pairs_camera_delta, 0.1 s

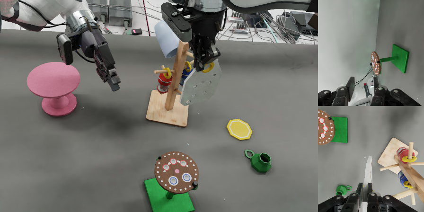R 110 -112 705, 0 65 76, -40 -70 60, 9. L -120 -63 719, 49 84 -22, -24 38 89, 34. Camera 787, 14 -64 -75

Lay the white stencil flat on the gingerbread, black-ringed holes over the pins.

R: position x=+1 y=+1 z=-2 rotation rx=+0.2 ry=+0.5 rz=+0.0 grip=-8 | L: position x=+0 y=+0 z=+0 rotation rx=+0.1 ry=+0.2 rz=-0.1 grip=-1
